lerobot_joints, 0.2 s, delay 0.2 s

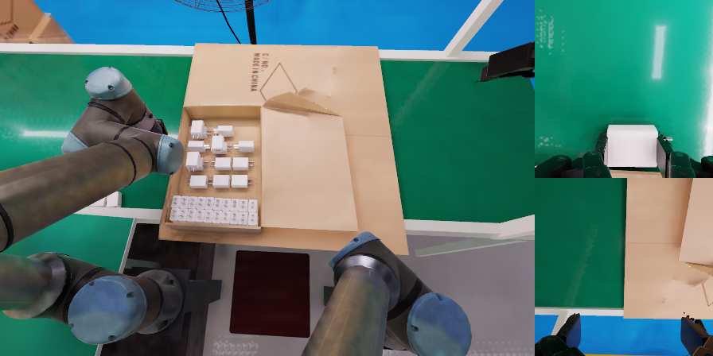R joints 45 -128 110 -96 -70 -40, 378 -362 427, 51 -1 -86, 0 100 -1, 87. L joints 77 -85 133 -138 -90 74, 414 341 29, 0 0 -100, 100 6 0, 44. Camera 70 -8 750, 36 4 -93, 5 -100 -2
{"right_j1.pos": 45.1, "right_j2.pos": -127.5, "right_j3.pos": 110.1, "right_j4.pos": -96.3, "right_j5.pos": -69.7, "right_j6.pos": -40.4, "right_grip.pos": 99, "left_j1.pos": 76.6, "left_j2.pos": -85.2, "left_j3.pos": 133.0, "left_j4.pos": -137.6, "left_j5.pos": -90.5, "left_j6.pos": 73.9, "left_grip.pos": 50}

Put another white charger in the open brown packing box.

{"right_j1.pos": 45.1, "right_j2.pos": -127.5, "right_j3.pos": 110.1, "right_j4.pos": -96.3, "right_j5.pos": -69.7, "right_j6.pos": -40.4, "right_grip.pos": 100, "left_j1.pos": 73.2, "left_j2.pos": -97.2, "left_j3.pos": 127.0, "left_j4.pos": -119.6, "left_j5.pos": -90.5, "left_j6.pos": 71.1, "left_grip.pos": 5}
